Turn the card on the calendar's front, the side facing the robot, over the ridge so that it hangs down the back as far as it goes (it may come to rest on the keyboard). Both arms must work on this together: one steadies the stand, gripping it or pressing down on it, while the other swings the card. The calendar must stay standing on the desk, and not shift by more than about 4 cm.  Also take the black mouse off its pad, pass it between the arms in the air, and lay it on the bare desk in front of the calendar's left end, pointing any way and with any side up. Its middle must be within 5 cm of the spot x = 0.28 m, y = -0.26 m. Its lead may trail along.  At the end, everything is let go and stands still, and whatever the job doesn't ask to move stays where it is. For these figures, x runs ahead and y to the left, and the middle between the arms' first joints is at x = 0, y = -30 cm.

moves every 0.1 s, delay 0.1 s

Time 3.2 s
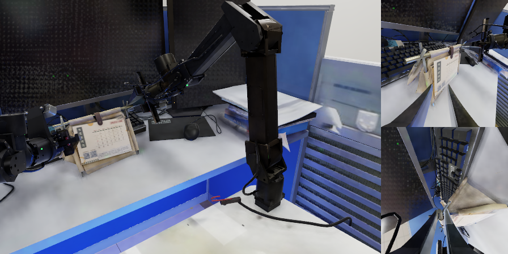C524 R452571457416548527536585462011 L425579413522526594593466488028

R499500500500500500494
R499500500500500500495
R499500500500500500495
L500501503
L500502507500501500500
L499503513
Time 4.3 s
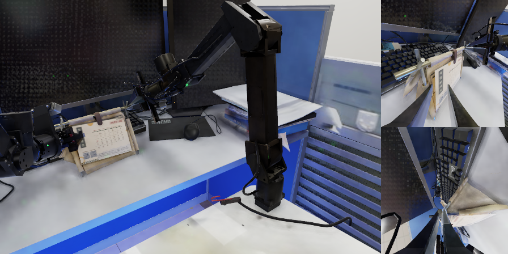C524 R452571457416548527536585462007 L424581421523525594593467486028

L507501501
L507500499
L509499496
L510497494
L507497495
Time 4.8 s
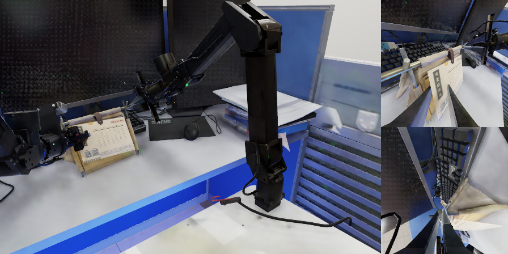C524 R452571457416548527536585462006 L428580421523525594593468485028

L503499497
L500501498
L500501498
L500501498
L500501498
hold
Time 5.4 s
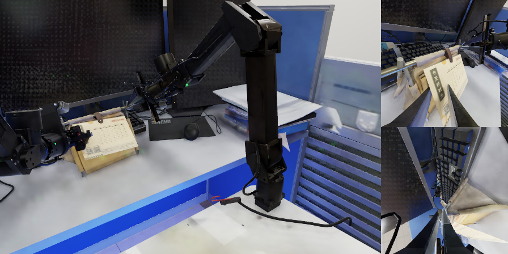C524 R452571457416548527536585462006 L429580420524526594593467485028

hold
hold
L502497498498500494500
L503495497496499489500
L507487494490498478509
L510482492486497469509
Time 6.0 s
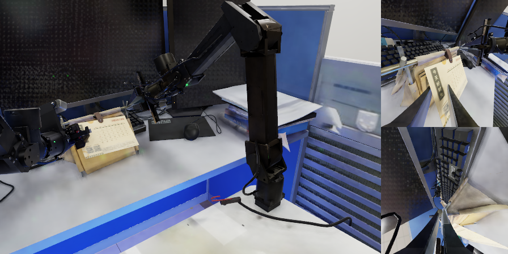C524 R452571457416548527536585462006 L430578419525528593588454490031

L509474495483496462510
L508472498481495460505
L503473501480494459505
L499474503480493458500
L494477507479492458500
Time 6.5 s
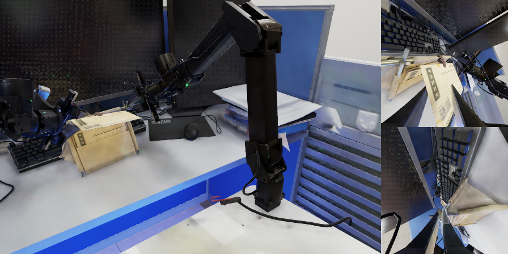C524 R452571457416548527536585462006 L432565418533533588552415512042

L491477510479491459500
L488480513479490460500
L487486515478489460500
L485493516478489460500
L484495517478488460500
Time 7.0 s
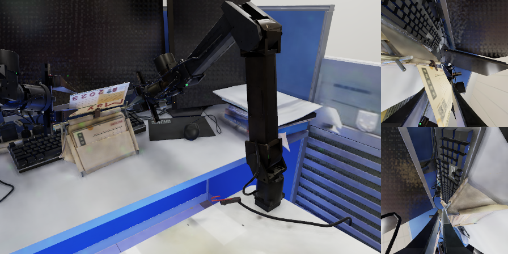C524 R452571457416548527536585462006 L425554425540536584483413546043

L484499517477488461500
L483502517477487461500
L483506517477487462500
L483510517476487462500
L484514516475487462500
